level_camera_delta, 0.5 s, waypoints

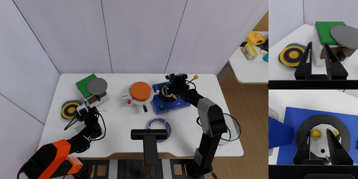R 227 841 548, -28 70 65, 92 0 39, 31. L -261 747 373, -48 13 87, 87 -8 49, 22. Camera 943, 2 85 53, 100 -2 0

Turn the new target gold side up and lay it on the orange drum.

R500500500500500500501 L544495527536486447503
